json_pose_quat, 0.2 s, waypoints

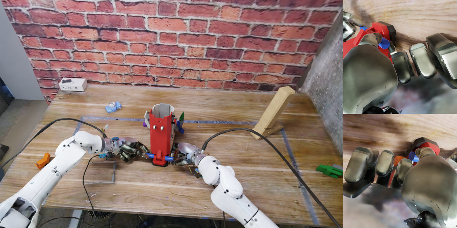R 539 9 45, 2 65 -76, -99 13 9, 15, tips 3 -149 242, 3 -172 244, 12 -136 156, 36 -137 150, 50 -146 133. L 549 111 41, -40 -86 -32, 65 -2 -76, 15, tips -38 158 225, -38 185 224, -16 150 130, 6 152 125, 21 163 111. Camera 35 -25 880, 68 4 -74, 7 -100 0
{"right": {"position": [0.539, 0.009, 0.045], "rotation": [0.230, -0.606, 0.717, 0.256], "gripper": 0.015, "thumb": [0.003, -0.149, 0.242], "index": [0.003, -0.172, 0.244], "middle": [0.012, -0.136, 0.156], "ring": [0.036, -0.137, 0.150], "little": [0.050, -0.146, 0.133]}, "left": {"position": [0.549, 0.111, 0.041], "rotation": [0.060, 0.417, 0.696, -0.581], "gripper": 0.015, "thumb": [-0.038, 0.158, 0.225], "index": [-0.038, 0.185, 0.224], "middle": [-0.016, 0.150, 0.130], "ring": [0.006, 0.152, 0.125], "little": [0.021, 0.163, 0.111]}}

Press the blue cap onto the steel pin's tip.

{"right": {"position": [0.538, 0.008, 0.046], "rotation": [0.229, -0.605, 0.720, 0.253], "gripper": 0.022}, "left": {"rotation": [0.058, 0.417, 0.695, -0.583], "gripper": 0.000, "thumb": [-0.038, 0.158, 0.226]}}
